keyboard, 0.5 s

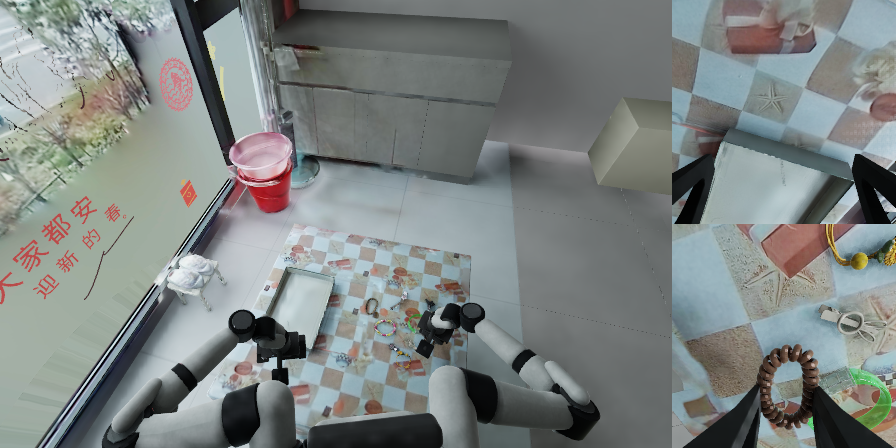R 278 1100 473, -2 100 0, -83 -1 56, 32. L -189 1000 381, -4 100 1, -99 -4 -11, 90. Camera 1148, -3 74 67, 100 3 0

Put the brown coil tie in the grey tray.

R> a50 r19 w9 e2 x32 L> x1
